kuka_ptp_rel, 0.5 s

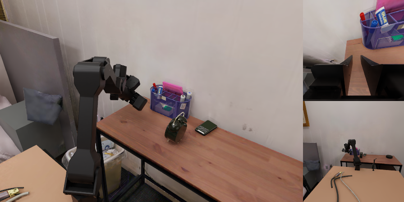R joints 32 120 72 9 16 31, 485 245 85, 78 16 -61, 0 -97 -25, 20. Camera -196 -361 604, 69 51 -51, 60 -80 2

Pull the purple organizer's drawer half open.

PTP_REL {A1 -12.92, A2 2.25, A3 -14.20, A4 30.56, A5 -1.59, A6 -21.87}
GRIP(0.0)
